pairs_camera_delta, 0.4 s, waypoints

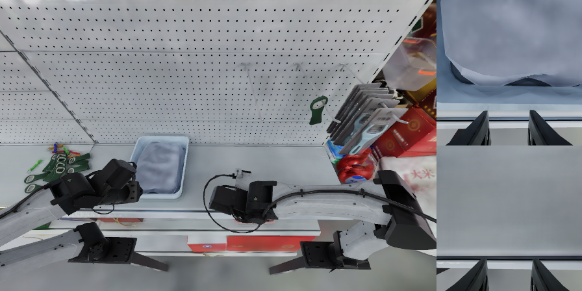R 59 186 629, -10 13 99, 99 12 9, 34. L -299 168 645, 8 22 97, 99 -11 -6, 31. Camera 726, 0 -62 -79

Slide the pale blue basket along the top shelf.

R: position x=-91 y=-89 z=+74 rotation rx=-2.0 ry=-3.0 rz=-0.4 grip=-1 | L: position x=-57 y=-85 z=+69 rotation rx=+1.6 ry=+3.1 rz=+1.3 grip=+1
